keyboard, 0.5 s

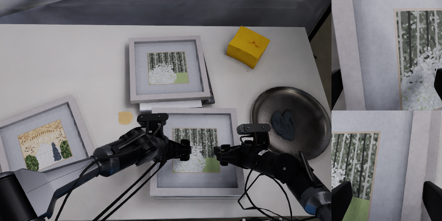R 214 765 234, -33 83 44, 94 31 13, 80. L 34 774 235, 30 92 24, 95 -29 -9, 100. Camera 860, 4 91 42, 100 -4 0

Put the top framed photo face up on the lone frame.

R> a72 r10 w5 i1 q4 j1 x1 L> a69 r2 s7 q5
